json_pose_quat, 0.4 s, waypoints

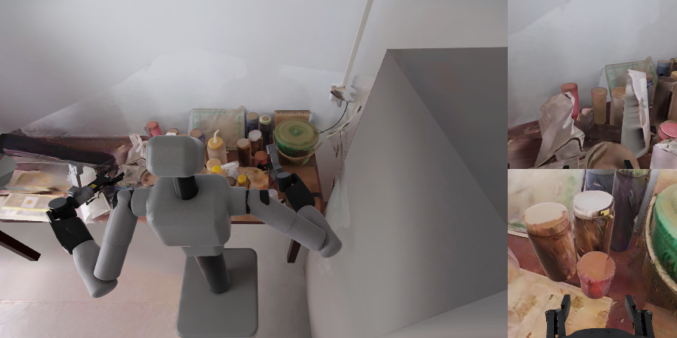R 404 -284 126, 83 25 -50, 29 -96 -1, 69. L 262 421 227, 89 -38 -26, -39 -92 2, 70. Camera -480 -213 1179, 62 0 -78, 0 -100 0
{"right": {"position": [0.404, -0.284, 0.126], "rotation": [0.077, -0.857, -0.125, -0.494], "gripper": 0.069}, "left": {"position": [0.262, 0.421, 0.227], "rotation": [0.127, 0.778, -0.154, 0.595], "gripper": 0.070}}

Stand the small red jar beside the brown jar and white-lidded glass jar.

{"done": true}
